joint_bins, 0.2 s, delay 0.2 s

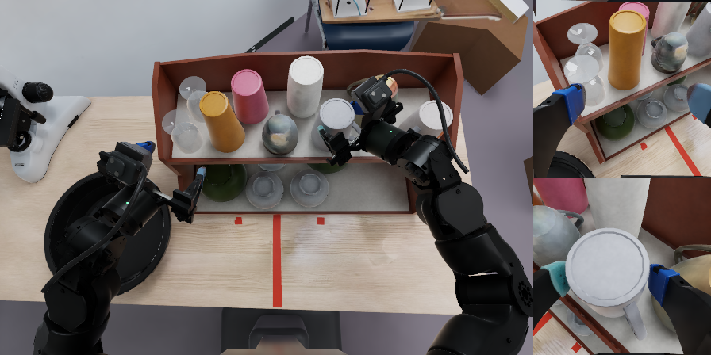R joints 49 44 -41 84 58 20 -37, 428 -108 290, 63 49 -61, 62 -78 1, 70. L joints -15 -50 -7 124 -63 -5 57, 328 173 366, 78 -38 -49, -44 -90 0, 90. Camera 150 -3 850, 28 5 -96, 0 -100 -6

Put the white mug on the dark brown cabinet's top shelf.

129 127 128 127 129 129 127 238 128 128 128 128 128 128 128 248
